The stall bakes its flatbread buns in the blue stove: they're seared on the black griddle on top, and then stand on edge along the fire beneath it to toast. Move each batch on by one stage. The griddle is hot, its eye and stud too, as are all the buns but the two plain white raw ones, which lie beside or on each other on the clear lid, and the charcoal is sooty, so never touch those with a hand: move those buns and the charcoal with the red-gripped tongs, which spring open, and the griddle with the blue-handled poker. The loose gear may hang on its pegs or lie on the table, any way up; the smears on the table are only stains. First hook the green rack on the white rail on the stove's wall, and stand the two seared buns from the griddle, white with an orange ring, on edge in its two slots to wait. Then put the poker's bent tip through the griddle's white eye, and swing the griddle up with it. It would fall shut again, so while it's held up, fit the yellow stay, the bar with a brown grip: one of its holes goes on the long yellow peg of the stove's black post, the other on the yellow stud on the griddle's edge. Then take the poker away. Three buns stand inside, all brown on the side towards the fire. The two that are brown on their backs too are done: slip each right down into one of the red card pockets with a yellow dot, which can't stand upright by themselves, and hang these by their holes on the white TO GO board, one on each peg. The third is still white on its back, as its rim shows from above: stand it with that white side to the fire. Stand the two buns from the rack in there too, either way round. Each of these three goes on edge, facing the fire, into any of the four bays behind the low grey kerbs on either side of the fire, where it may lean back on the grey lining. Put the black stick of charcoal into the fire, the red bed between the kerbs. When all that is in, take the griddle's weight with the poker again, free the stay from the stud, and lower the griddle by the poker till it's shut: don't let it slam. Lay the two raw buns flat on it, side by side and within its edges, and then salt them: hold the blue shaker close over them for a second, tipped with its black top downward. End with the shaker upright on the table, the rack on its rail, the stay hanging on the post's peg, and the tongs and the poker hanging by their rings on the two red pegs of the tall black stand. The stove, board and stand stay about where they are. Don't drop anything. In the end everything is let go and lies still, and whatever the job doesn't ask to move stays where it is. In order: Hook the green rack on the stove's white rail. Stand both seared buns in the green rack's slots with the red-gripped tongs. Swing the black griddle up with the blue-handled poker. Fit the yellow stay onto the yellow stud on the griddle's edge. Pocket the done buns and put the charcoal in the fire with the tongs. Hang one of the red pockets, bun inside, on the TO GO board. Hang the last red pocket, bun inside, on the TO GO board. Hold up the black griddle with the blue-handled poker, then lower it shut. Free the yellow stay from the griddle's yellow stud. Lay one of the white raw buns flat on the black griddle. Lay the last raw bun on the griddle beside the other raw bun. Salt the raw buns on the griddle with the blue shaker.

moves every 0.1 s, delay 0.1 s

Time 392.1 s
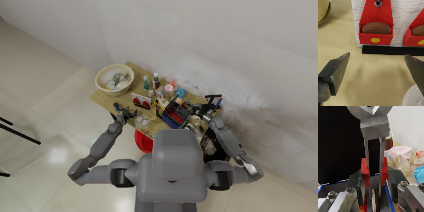C559 R545776420427516566568510573035e631755284 L440804428531541586594500466076e384746283

hold
hold
hold
R502492502500500500506
R503485503
R502476502
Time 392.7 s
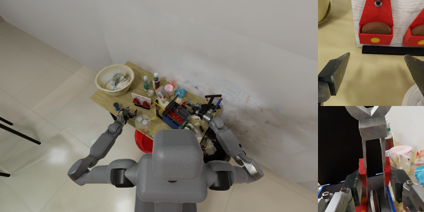C559 R545775420427517566568511573038e631755284 L440804428531541586594500466076e384746283

R501473500
R504473493503500500500
R509475488505500500500
R515486478505500500500
R519494471506500501500
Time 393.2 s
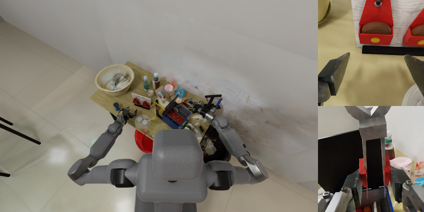C559 R547763417426513566567508573037e635750281 L440804428531541586594500466076e384746283

R520500468505500501500
R520503467505500500500
R519502466506500500500
R519503466505500500500e506483467
R513504476e502491477
